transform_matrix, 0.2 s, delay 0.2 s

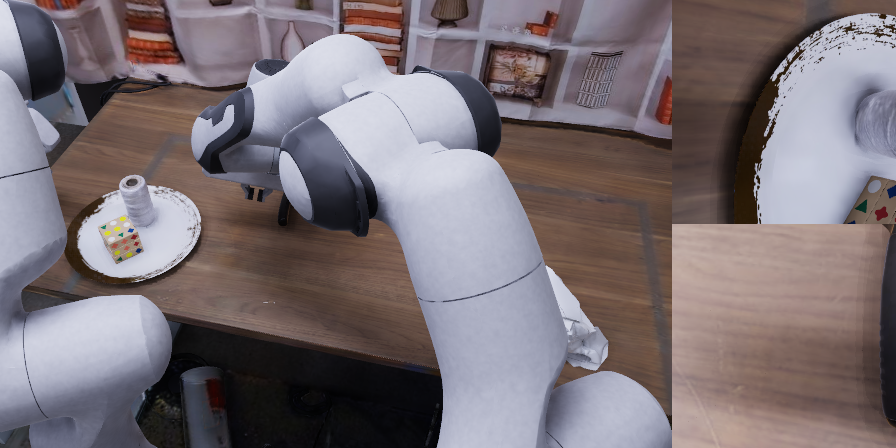R 528 217 99, -2 21 -98, 17 -96 -21, 9. L 461 613 131, -1 -50 -86, 0 -86 50, 14. Camera -262 -118 897, 68 16 -72, 22 -97 0
right matrix: 0.986 0.165 -0.021 0.528 0.166 -0.963 0.213 0.217 0.015 -0.213 -0.977 0.099; gripper: 0.009
left matrix: 1.000 0.001 -0.005 0.461 -0.002 -0.865 -0.502 0.613 -0.005 0.502 -0.865 0.131; gripper: 0.014

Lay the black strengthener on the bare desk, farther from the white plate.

right matrix: 0.976 0.216 -0.010 0.554 0.216 -0.971 0.102 0.188 0.012 -0.101 -0.995 0.115; gripper: 0.012
left matrix: 1.000 0.004 -0.008 0.459 0.000 -0.865 -0.501 0.613 -0.009 0.501 -0.865 0.131
